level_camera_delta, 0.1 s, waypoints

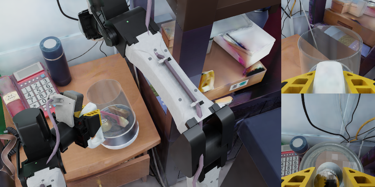R -111 564 599, -35 58 74, 90 0 43, 31. L -124 713 418, 56 28 78, 83 -25 -50, 26. Camera 916, 0 83 55, 100 0 0

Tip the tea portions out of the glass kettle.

R500500500499499499469 L499463492497496484474
